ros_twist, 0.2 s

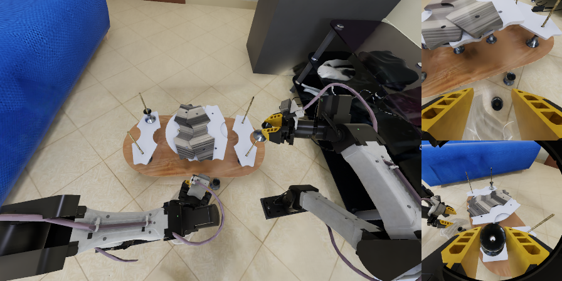R 234 -198 414, 47 78 -42, 86 -52 0, 35. L 117 49 213, 71 -33 -62, -46 -88 -7, 58. Camera -31 75 835, 48 -15 -86, -17 -98 8

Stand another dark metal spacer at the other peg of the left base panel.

right_twist: {linear: {x: 0.000, y: 0.000, z: 0.000}, angular: {x: 0.00, y: 0.00, z: 0.00}}
right_gripper: {position: 0.000}
left_twist: {linear: {x: -0.071, y: -0.004, z: -0.077}, angular: {x: -0.01, y: -0.06, z: -0.01}}
left_gripper: {position: 0.058}
